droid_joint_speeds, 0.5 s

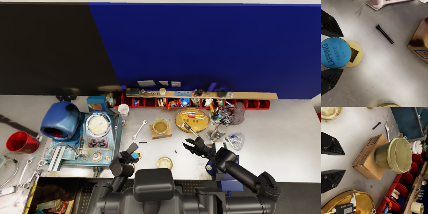R joints -20 -83 57 -120 -55 7 8, 388 -213 172, 49 59 -65, 77 -64 -1, 28. L joints 15 18 -20 -130 -59 72 -73, 297 177 73, 24 -25 -94, -71 -70 0, 61. Camera 61 -39 1402, 45 2 -89, 2 -100 -1

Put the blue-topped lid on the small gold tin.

[0.00, 0.00, 0.00, 0.00, 0.00, 0.00, 0.00, 0.73, -0.09, -0.08, -0.05, 0.13, 0.01, -0.02, 0.07, 0.81]
